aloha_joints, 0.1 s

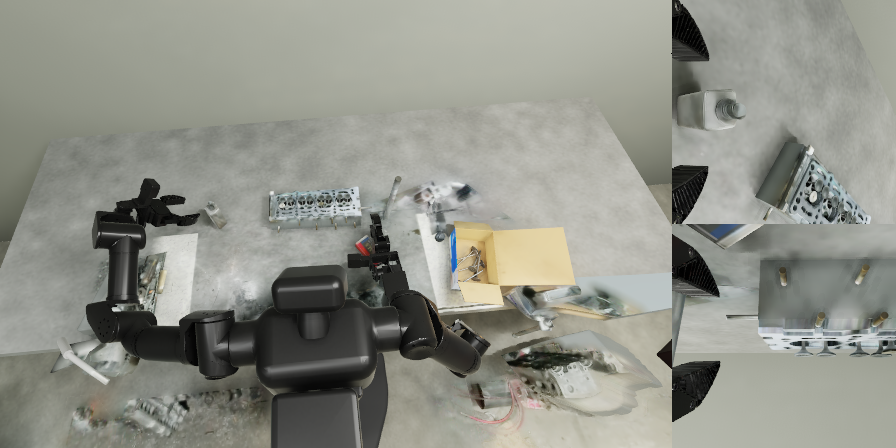R joints 13 -40 29 -128 66 41 14, 478 -226 88, 96 4 -26, 26 -1 96, 55. L joints -31 64 -10 -84 23 35 -70, 539 432 187, 47 -57 -67, -77 -64 0, 86. Camera -176 -46 1277, 48 -3 -88, -9 -100 -2
[-0.544, 1.113, -0.178, -1.461, 0.403, 0.616, -1.219, 0.82, 0.232, -0.692, 0.503, -2.230, 1.145, 0.714, 0.239, 0.52]

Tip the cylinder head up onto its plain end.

[-0.544, 1.113, -0.178, -1.461, 0.403, 0.616, -1.219, 0.83, 0.229, -0.689, 0.505, -2.226, 1.145, 0.714, 0.240, 0.51]
